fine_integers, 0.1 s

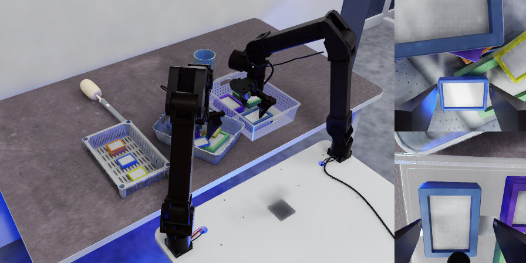R 284 -181 60, 0 1 -100, 100 3 0, 79. L 280 42 39, -2 1 -100, -18 -98 -1, 57. Camera -592 658 955, 63 -44 -64, -57 -82 0
28410,-18111,6032,-21868,-22531,-91,7948,27988,4165,3898,-31187,2903,338,5719

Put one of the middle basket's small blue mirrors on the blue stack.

29204,-15956,7902,-21966,-22041,-153,8014,27967,4419,7152,-31220,2994,222,4996
